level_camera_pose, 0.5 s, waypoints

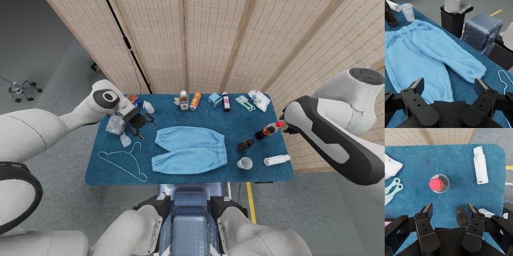R 465 542 243, 11 99 4, 0 4 -100, 58. L -245 660 241, 55 67 -49, -66 0 -75, 85. Camera 853, 1 93 38, 100 -1 0
R616635311511599504500504400058 L439665310555567451434500425085

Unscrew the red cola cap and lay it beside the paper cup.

R627644320500600500500500400058
